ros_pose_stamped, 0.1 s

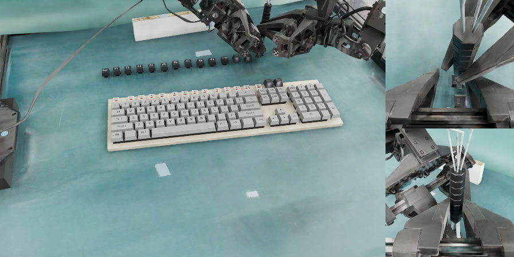R 154 -132 94, 77 62 -13, 62 -78 -1, 11. L 161 -135 37, -5 -76 -64, -100 6 0, 27. Camera -447 179 487, 65 -17 -74, -24 -97 1
right_pose: {position: {x: 0.1543, y: -0.1320, z: 0.0943}, orientation: {x: -0.710, y: -0.246, z: -0.622, w: 0.220}}
right_gripper: {position: 0.0110}
left_pose: {position: {x: 0.1612, y: -0.1351, z: 0.0368}, orientation: {x: 0.620, y: -0.662, z: 0.290, w: 0.307}}
left_gripper: {position: 0.0272}

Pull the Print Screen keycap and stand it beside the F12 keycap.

right_pose: {position: {x: 0.1543, y: -0.1320, z: 0.0943}, orientation: {x: -0.710, y: -0.247, z: -0.622, w: 0.221}}
right_gripper: {position: 0.0000}
left_pose: {position: {x: 0.1555, y: -0.1340, z: 0.0222}, orientation: {x: 0.621, y: -0.666, z: 0.280, w: 0.303}}
left_gripper: {position: 0.0264}
